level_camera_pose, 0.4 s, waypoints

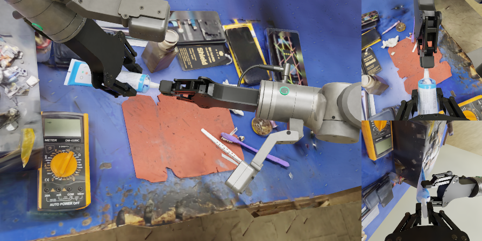R 163 482 277, -89 42 20, -46 -86 -23, 10. L 113 499 291, 74 67 -7, -16 8 -98, 32. Camera 708, 33 85 40, 93 -36 0
R541620319411542520454414477010 L528625323574567493484508402032

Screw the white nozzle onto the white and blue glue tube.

R540621319411541519458409500000 L529624322575566493483508402000
